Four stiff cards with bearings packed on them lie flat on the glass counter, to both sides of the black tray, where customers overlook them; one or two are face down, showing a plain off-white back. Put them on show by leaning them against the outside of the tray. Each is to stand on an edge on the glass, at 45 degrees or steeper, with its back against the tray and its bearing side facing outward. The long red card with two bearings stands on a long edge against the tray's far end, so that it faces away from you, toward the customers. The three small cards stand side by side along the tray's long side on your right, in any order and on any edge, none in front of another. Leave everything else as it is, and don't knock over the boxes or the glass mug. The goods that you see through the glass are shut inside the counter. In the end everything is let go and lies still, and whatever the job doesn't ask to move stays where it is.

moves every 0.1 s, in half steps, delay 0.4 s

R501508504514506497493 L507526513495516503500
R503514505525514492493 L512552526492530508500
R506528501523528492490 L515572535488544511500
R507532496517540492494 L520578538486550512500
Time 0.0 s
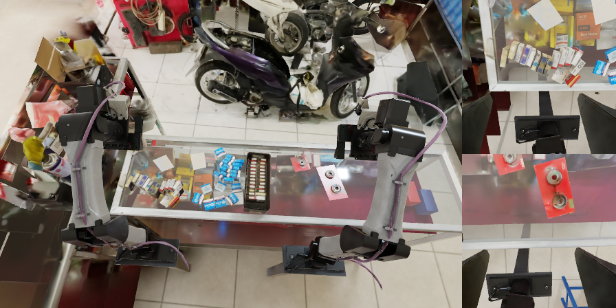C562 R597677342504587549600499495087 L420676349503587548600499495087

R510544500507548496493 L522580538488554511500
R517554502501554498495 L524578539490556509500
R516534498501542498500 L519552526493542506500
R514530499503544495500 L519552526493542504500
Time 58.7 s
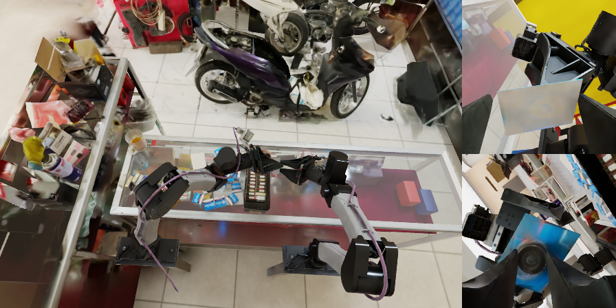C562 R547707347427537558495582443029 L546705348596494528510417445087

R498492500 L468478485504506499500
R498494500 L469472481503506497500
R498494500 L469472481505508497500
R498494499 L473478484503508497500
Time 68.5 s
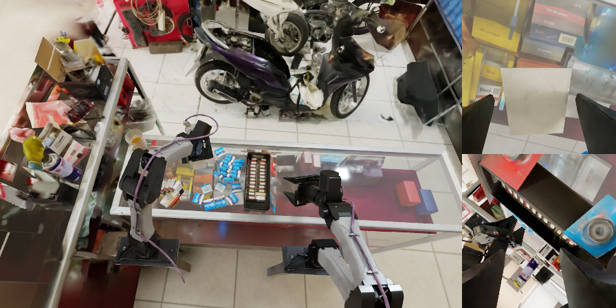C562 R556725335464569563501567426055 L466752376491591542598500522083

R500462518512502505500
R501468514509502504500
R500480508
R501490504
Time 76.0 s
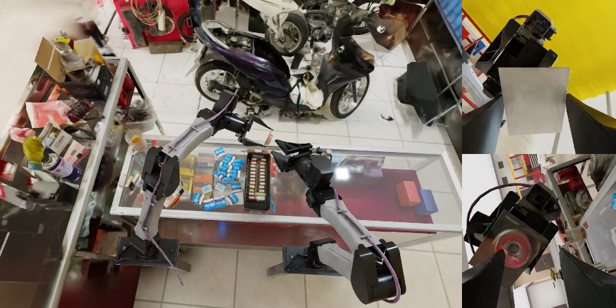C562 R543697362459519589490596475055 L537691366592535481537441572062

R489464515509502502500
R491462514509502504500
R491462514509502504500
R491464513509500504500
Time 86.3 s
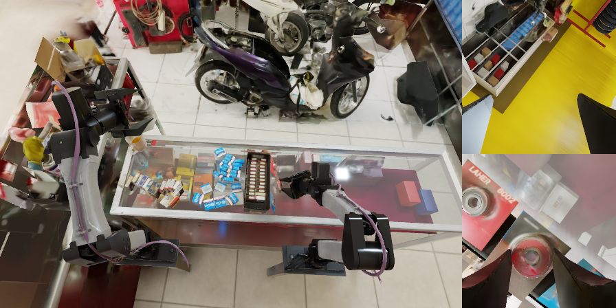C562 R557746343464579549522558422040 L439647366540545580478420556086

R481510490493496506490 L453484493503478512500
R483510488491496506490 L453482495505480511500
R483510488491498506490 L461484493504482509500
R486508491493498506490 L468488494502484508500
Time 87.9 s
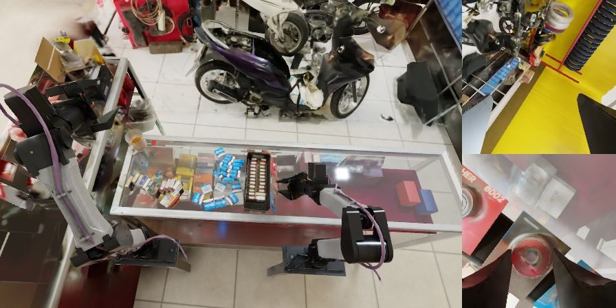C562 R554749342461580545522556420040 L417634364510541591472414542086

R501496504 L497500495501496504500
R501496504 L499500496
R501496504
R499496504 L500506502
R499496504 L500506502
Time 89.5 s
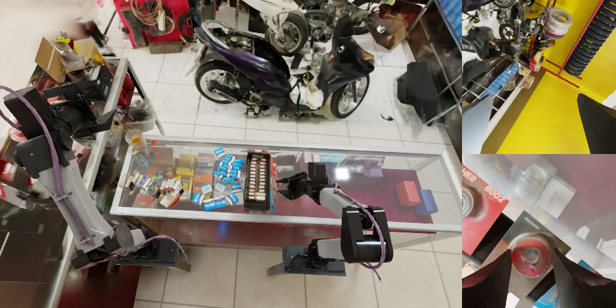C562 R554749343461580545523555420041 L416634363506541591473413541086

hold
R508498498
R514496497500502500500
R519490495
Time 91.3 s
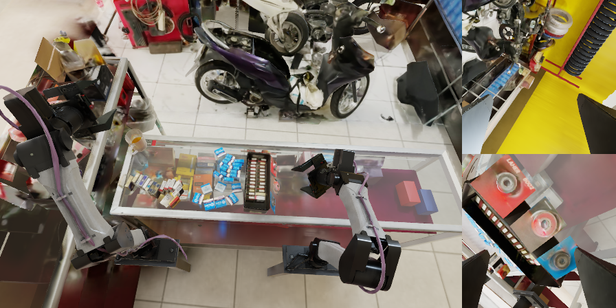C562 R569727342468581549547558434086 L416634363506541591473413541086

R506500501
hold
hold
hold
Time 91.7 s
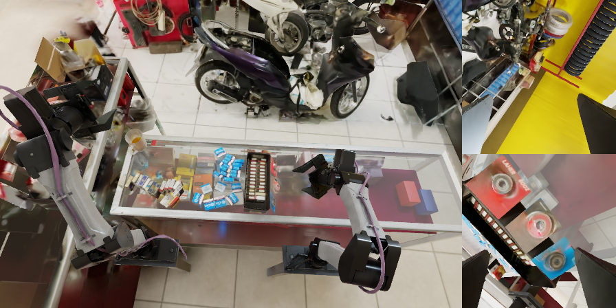C562 R571727341469582548549557434086 L416634363506541591473413541086

hold
hold
hold
hold
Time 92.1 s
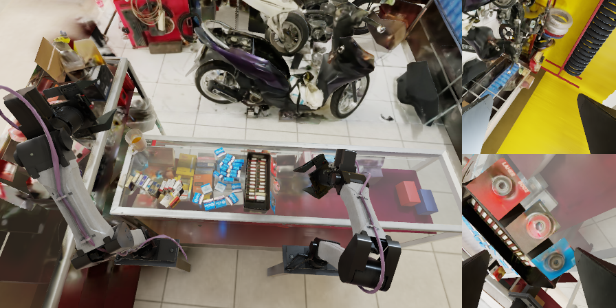C562 R571727342470582548549557434086 L416634363506541591473413541086

hold
hold
hold
hold
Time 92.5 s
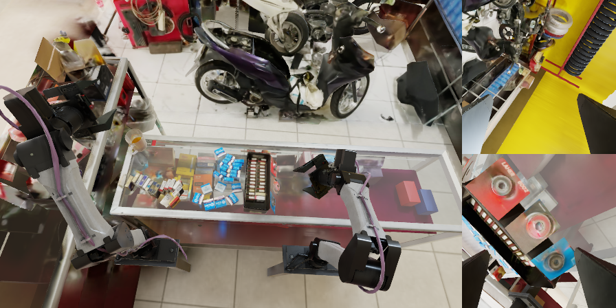C562 R571727342470582548549557434086 L416634363506541591473413541086

hold
hold
hold
hold
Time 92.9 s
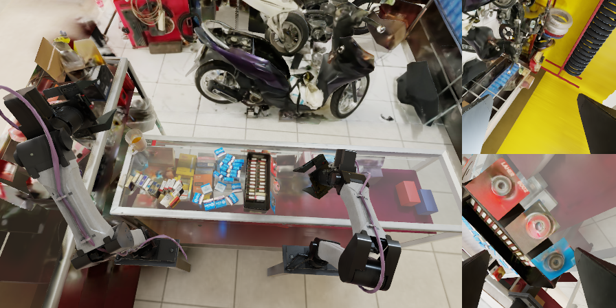C562 R571727342470582548549557433086 L416634363506541591473413541086

done
